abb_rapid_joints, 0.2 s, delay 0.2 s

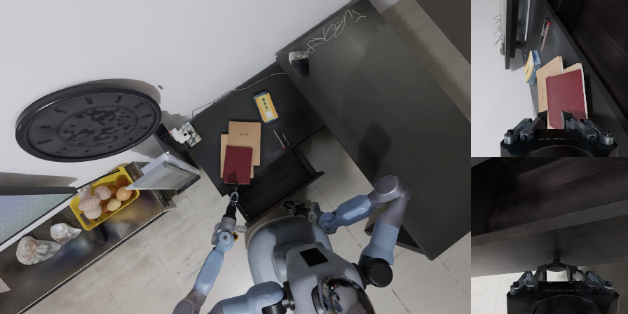R joints -156 -53 62 125 111 32 31, 298 -24 -99, 42 51 -75, 33 -86 -39, 30. L joints 44 -3 23 -123 20 13 -10, 478 222 96, 83 -43 -36, -31 19 -93, 22. Camera 453 226 1518, 11 -2 -99, -26 -97 -1
T_ROB_R: MoveAbsJ [-156.3,-52.8,62.1,125.0,111.1,32.4,31.0], vmax, fine, tool0;
T_ROB_R: g_MoveTo 29.9;
T_ROB_L: MoveAbsJ [44.0,-2.9,23.1,-123.4,19.7,13.2,-10.0], vmax, fine, tool0;
T_ROB_L: g_MoveTo 21.7;

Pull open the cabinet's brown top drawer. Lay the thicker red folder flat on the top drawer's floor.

T_ROB_R: g_MoveTo 0.0;
T_ROB_L: MoveAbsJ [49.2,-3.3,27.4,-114.5,21.7,6.8,-28.1], vmax, fine, tool0;
T_ROB_L: g_MoveTo 15.9;
